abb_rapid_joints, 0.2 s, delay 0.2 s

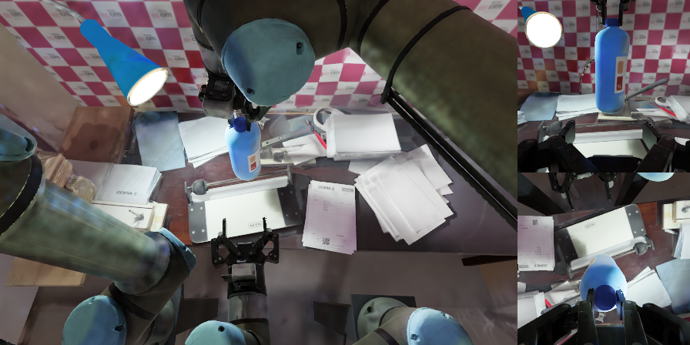R joints 119 -87 90 -95 -92 38, 395 59 320, 6 0 -100, 14 99 0, 32. L joints -34 -99 143 -67 -43 18, 228 52 161, 96 10 -26, 11 -99 0, 88. Camera 71 -4 748, 43 4 -90, 4 -100 -3
T_ROB_R: MoveAbsJ [119.3,-87.4,89.8,-95.5,-92.5,37.8], vmax, fine, tool0;
T_ROB_R: g_MoveTo 31.8;
T_ROB_L: MoveAbsJ [-34.2,-99.1,143.3,-66.8,-42.9,17.7], vmax, fine, tool0;
T_ROB_L: g_MoveTo 87.6;

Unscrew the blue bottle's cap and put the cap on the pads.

T_ROB_R: MoveAbsJ [126.6,-96.8,106.0,-101.5,-93.1,54.2], vmax, fine, tool0;
T_ROB_R: g_MoveTo 0.2;
T_ROB_L: g_MoveTo 87.2;
